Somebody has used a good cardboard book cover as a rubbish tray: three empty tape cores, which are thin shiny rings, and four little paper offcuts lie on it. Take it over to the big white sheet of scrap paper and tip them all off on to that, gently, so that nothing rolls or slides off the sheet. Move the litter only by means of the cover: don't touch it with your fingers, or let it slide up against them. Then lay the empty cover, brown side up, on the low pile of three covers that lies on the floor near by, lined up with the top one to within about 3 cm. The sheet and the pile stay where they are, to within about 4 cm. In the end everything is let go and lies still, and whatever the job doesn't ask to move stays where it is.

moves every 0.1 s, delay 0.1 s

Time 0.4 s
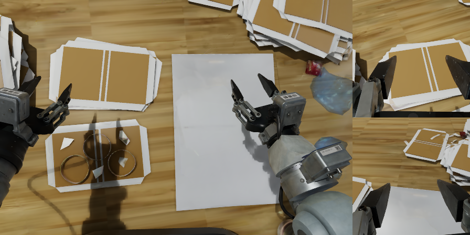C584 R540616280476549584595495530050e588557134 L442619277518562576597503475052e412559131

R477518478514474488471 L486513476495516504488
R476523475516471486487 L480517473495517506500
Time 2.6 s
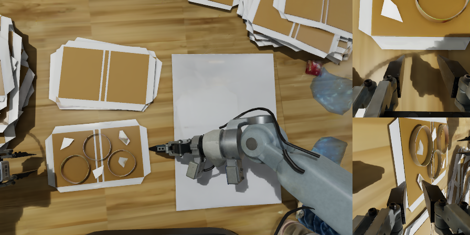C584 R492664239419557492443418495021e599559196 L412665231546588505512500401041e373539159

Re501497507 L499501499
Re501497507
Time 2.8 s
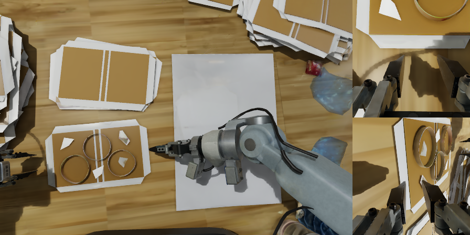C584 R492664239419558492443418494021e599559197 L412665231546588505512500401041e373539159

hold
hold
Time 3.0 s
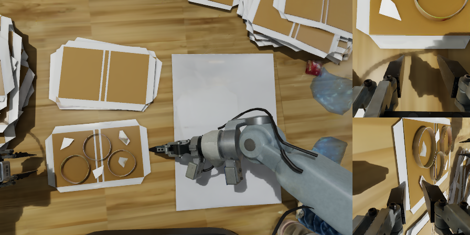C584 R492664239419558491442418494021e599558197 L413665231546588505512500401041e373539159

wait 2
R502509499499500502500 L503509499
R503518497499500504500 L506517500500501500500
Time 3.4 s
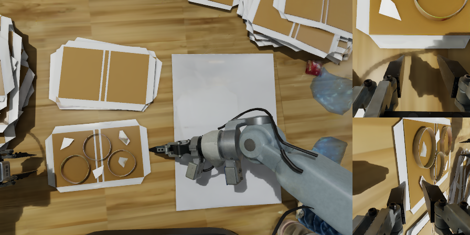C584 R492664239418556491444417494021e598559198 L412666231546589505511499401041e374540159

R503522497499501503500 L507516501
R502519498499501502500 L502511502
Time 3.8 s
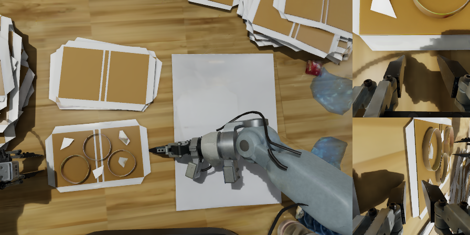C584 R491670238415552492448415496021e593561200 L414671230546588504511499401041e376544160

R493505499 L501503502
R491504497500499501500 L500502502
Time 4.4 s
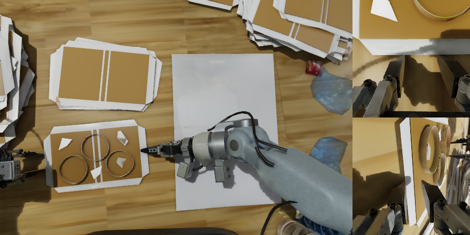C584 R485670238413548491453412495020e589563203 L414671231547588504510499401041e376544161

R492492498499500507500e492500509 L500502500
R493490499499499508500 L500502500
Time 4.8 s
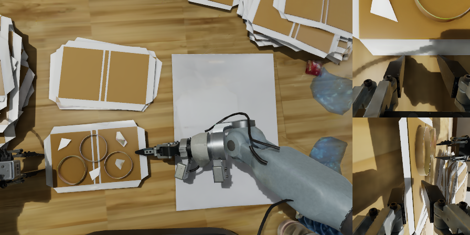C584 R481666237408537490463407496020e586563205 L414671231547588504510499401041e376544161

R503494500499500508482 L500502500
R502494501499500508485 L500502500
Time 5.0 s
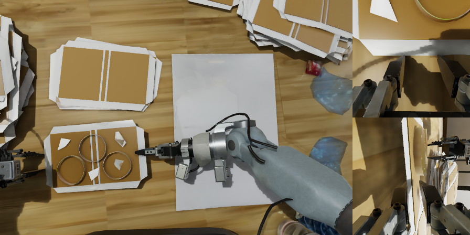C584 R481663237405529490471404497008e583564206 L414671231547588504510499401041e376544161

R502492501499500507493 L495493499
R503488502499500506500 L491484499
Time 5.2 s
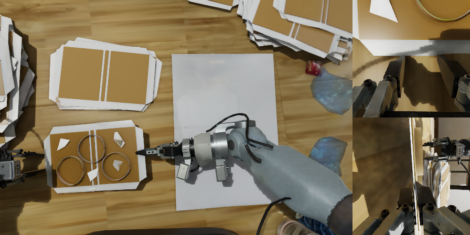C584 R481661237403524490476403498004e582565206 L414671230547588504511499401041e375543160

R504489502500500504500 L490479501
R504493501 L494481502
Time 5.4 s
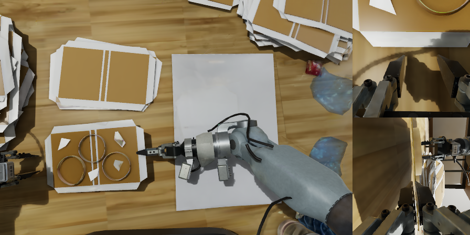C584 R482658237403521490479402498004e582565206 L411667231546589504511499401041e374540159

R504495500 L496485500
R502495500500500501498 L496488500
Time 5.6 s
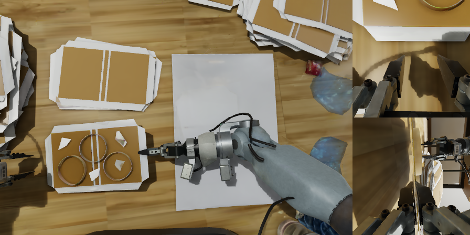C584 R483658237403521490479402498004e583564206 L410664230546588504511499401041e372538159

R501495501 L497490500
R501495502 L498491500
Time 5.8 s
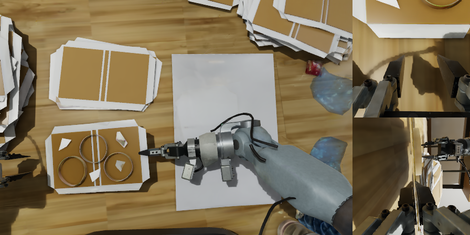C584 R483657237403520490480402498004e584564206 L409662230546588504511499401041e371536159

R501495502500500502498e501497506 L498492501
R501495502e500497506 L498492501
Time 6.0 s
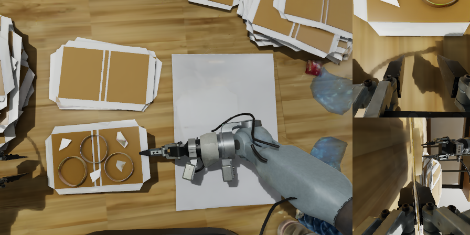C584 R484656237402519490481402498004e584564207 L409661230546588504511499401041e370535158

R502498500 L498492501
R502499500 L498494501
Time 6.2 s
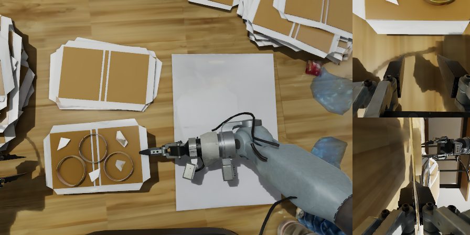C584 R484656237402519490481402498004e584563207 L408659230546588504511499401041e370534158

L500497501
hold
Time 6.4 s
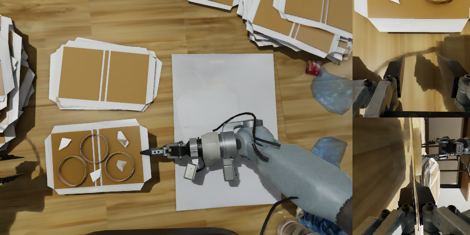C584 R484656237402519490481402498004e584563207 L408659230546589504511499401041e369533158

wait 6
R507497500500501500498
R514496500499502500498
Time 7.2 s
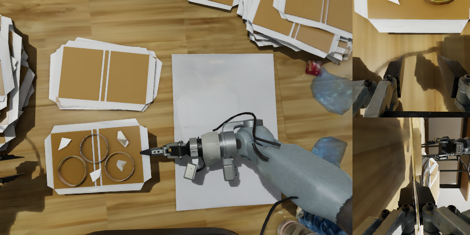C584 R485655237402518490482402498004e586563207 L408658230546588504511499401041e369533158

R531495499499505500498
R542493497500507500498
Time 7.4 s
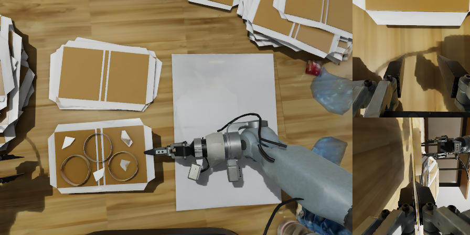C584 R490654237402518493482402499004e590561205 L408658230546588504511499401041e369533158

R562493496500509499498
R572491495500511499498
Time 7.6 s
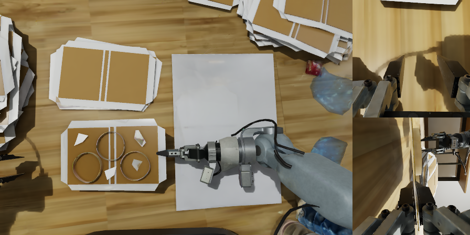C584 R502652236402519499481402500004e598558201 L408658230546588504511499401041e369533158

R583491495500513499498
R588491494499513499498
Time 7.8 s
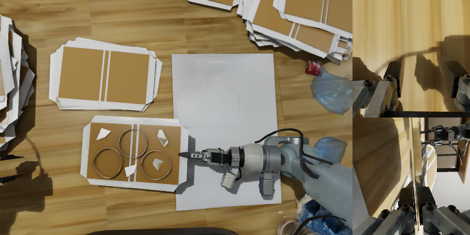C584 R518650236402519508481402502004e606553195 L408658230546588504511499401041e369533158

R589493495499514497498
R589495497499514496498
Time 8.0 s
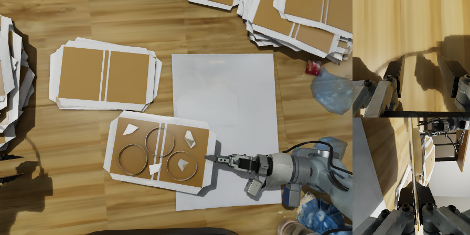C584 R536648235404520518480402504004e613548190 L408658230546588504511499401041e369533158

R586494495499514496498
R585495497499514495498
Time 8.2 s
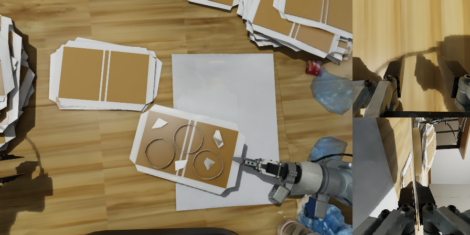C584 R553646234406522527479402507004e617544186 L408658230546588504511499401041e369533158

R585496497498514494498
R584496499498514494498
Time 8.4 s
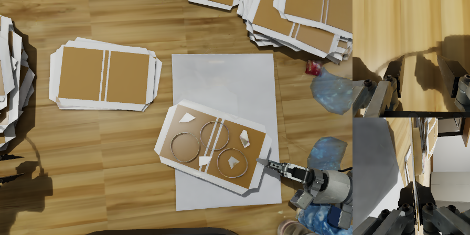C584 R570645233410526536477403510004e620540182 L408658230546588504511499401041e369533158

R576497500498513495498
R570499500497512495498
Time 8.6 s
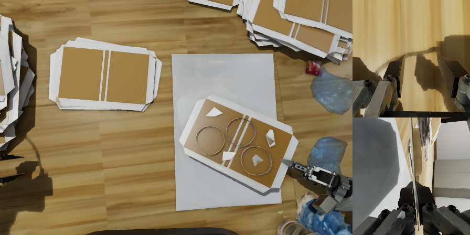C584 R585644233415528544475404514004e622539180 L408658230546588504511499401041e369533158

R556500501497510495498
R547501501498508495498
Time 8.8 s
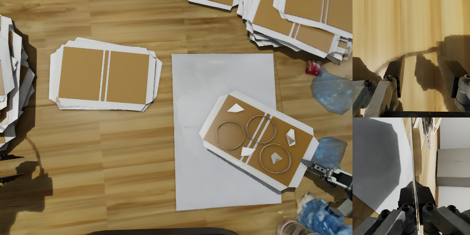C584 R596644233419532549473405518004e622538179 L408658230546588504511499401041e369533158

R530501501499505497498
R519503500499504498498
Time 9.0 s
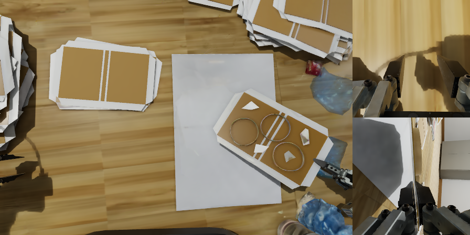C584 R603644234422534552472406519004e622539178 L408658230546588504511499401041e369533158

R509502500
R504502500
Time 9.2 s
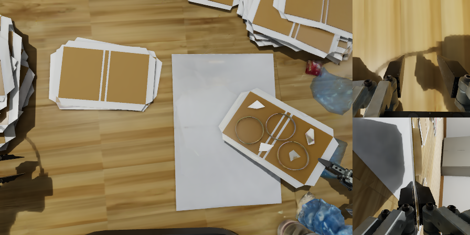C584 R605644234423535553472406520004e622539178 L408658230546588504511499401041e369533158

hold
hold
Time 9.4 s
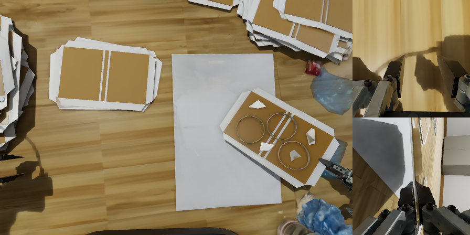C584 R605644234423535553472406520004e622539178 L408658230546588504511499401041e369533158

R502500499
hold
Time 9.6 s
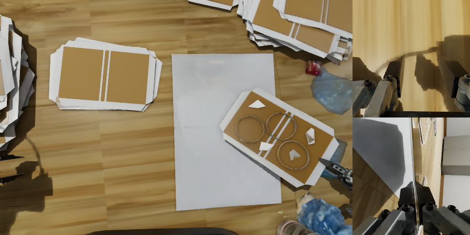C584 R605644234423535553472406520004e621539178 L408658230546588504511499401041e369533158

hold
hold
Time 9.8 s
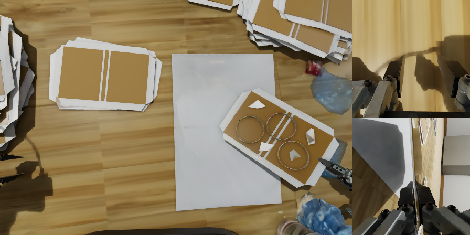C584 R605644234423535553472406520004e621539177 L408658230546588504511499401041e369533158

hold
hold
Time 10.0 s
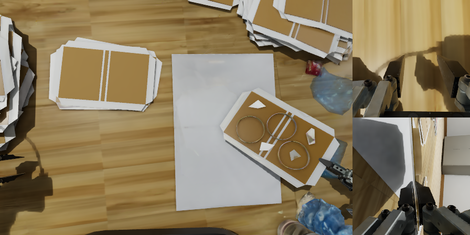C584 R605644234423535553472406520004e621539177 L408658230546588504511499401041e369533158

hold
R498502501498500498498
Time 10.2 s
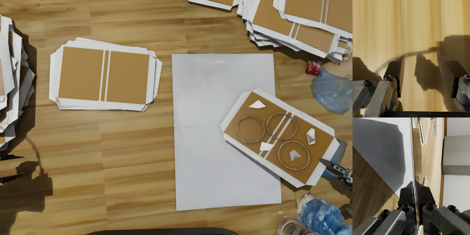C584 R605644234423535553472406520004e622539177 L408658230546588504511499401041e369533158

R496503502497500495498
R493497504497500495498
